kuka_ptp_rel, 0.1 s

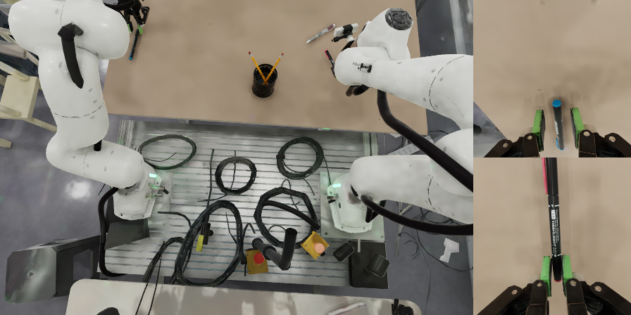R joints 4 -20 8 -160 9 148 -18, 396 -325 54, 12 6 -99, 41 -91 -1, 10. L joints -13 29 18 -97 -5 104 11, 563 450 24, -38 3 -93, -8 -100 0, 29. Camera -161 21 983, 24 1 -97, 5 -100 0

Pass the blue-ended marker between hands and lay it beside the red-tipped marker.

R: PTP_REL {A1 1.22, A2 -1.13, A3 3.42, A4 -0.91, A5 1.04, A6 0.00, A7 6.66}
R: GRIP(0.0)
L: PTP_REL {A1 0.00, A2 0.04, A3 -0.01, A4 -0.18, A5 -0.02, A6 0.22, A7 0.01}
L: GRIP(28.3)
